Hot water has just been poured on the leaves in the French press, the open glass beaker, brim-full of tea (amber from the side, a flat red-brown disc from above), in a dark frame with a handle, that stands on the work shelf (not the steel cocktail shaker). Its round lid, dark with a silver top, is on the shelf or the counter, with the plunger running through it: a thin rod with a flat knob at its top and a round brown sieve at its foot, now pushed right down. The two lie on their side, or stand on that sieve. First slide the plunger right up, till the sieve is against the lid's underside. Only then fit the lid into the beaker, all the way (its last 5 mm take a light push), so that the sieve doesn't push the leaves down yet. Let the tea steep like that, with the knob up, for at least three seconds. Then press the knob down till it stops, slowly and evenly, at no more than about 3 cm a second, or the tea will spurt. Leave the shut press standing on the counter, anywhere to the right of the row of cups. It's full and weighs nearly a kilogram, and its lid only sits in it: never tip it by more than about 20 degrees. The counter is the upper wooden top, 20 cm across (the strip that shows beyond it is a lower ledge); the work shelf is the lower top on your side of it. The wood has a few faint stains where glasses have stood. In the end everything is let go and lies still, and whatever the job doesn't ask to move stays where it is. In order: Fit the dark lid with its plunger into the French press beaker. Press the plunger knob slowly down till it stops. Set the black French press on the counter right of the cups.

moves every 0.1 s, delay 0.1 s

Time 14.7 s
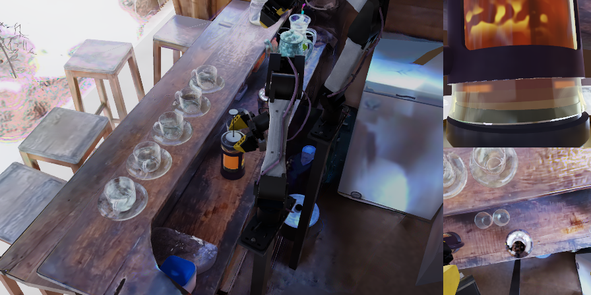C545 R539662557462590522551501586094 L507732489414549487514498401085

L503506503
L503505503
L503506502
L502505502
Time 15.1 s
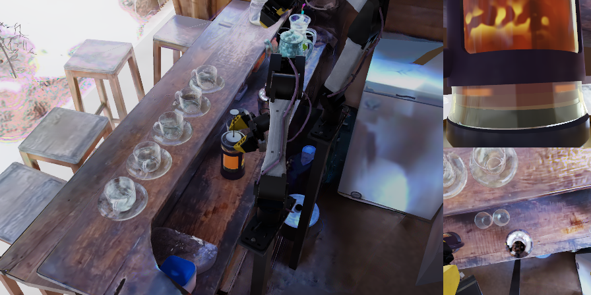C545 R539662557462590522551501586094 L507732489413548487514498401085

L502505502
L502506502
L502505502
L502505502
L502502502
L501499501500499499490
L501500502500499499514
L502500502500500499510
L503493500499499500508
L503485498
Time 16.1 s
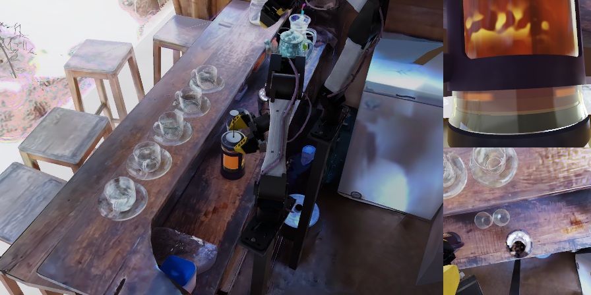C545 R539662557462590522551501586094 L507732489413548487514498401094

L505473497498499500500
L507463495
L506458495508490500500
L504455495519482501500
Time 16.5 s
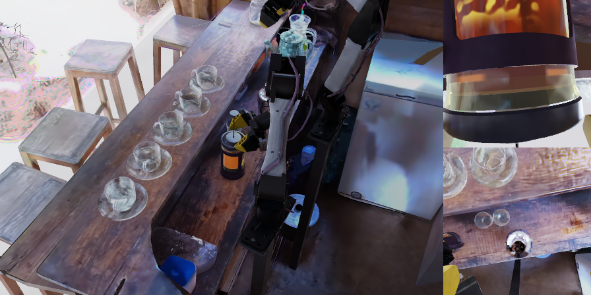C545 R539662557462590522551501586094 L508729489413547484516496401094

L496454492529473502500
L488453486533468502500
R491502488500492504460 L476447479535464502500
R482504475500484507460 L468440475536463502500
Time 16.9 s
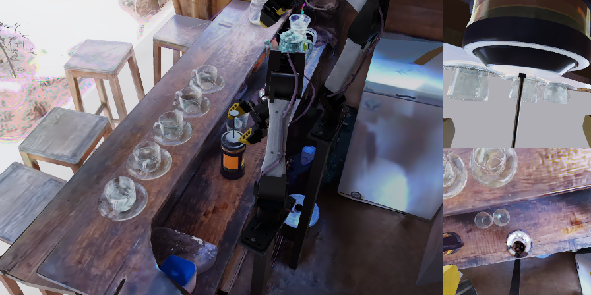C545 R539662557462590521551501586085 L507719488417551477537520409094

R474509456500472511460 L463435470537464502500
R469508442500463515460 L461434467537465502500
R472507444500458517460 L460437464537465502500
R474505450499456518479 L459441462537466501500
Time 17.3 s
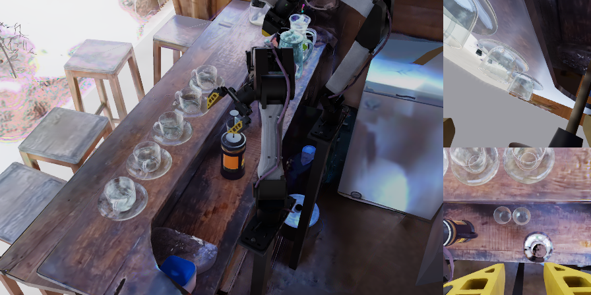C545 R534668544453588508528506596019 L494702480427560467565549442094

R477503462499457518500 L460447461538466501500
R478503466499456518500 L461451460539466501500
R478504464499457518500 L464459459540466502500
R476507460499458518500 L466465460542466502500
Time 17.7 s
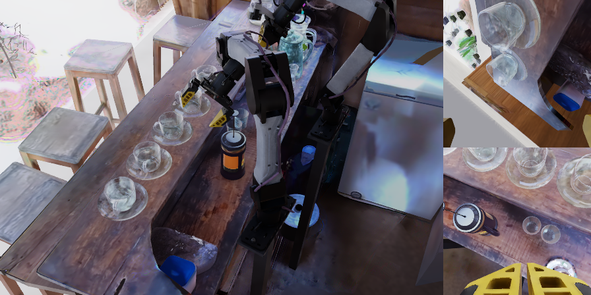C545 R529672533443581485488509599004 L479688465439571465578562489094

R470513452499460517500 L472473459542467503500
R465515445499462518500 L476480458542467503500
R464517439498466517500 L483488455541468502500
R464517439497470516500 L487492454541469502500
